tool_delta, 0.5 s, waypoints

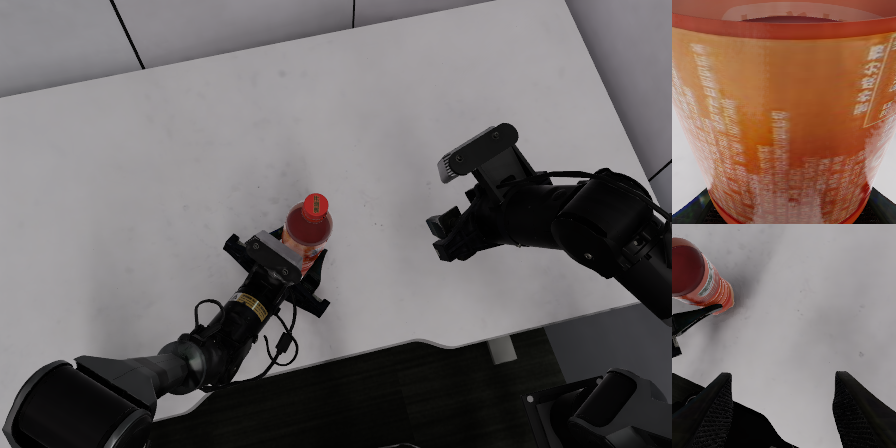R 136 656 270, -37 85 38, 80 8 59, 52. L -49 854 301, 45 41 79, 81 17 -56, 57. Camera 954, 0 93 36, 100 0 0

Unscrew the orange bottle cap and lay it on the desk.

R500500500500500500499 L553529562496511518459
